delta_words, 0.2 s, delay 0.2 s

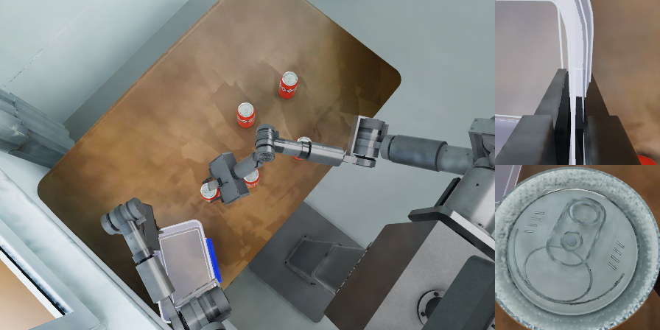R -134 1212 153, -61 75 -26, -39 0 92, 65. L -304 1230 18, 20 98 -5, -27 10 96, 2. Camera 1316, 0 98 20, 100 0 0

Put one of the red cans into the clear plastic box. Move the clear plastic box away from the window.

R right 19 up 97 away 17 cw 1 close 41 L right 6 up 12 away 14 ccw 5 close 2
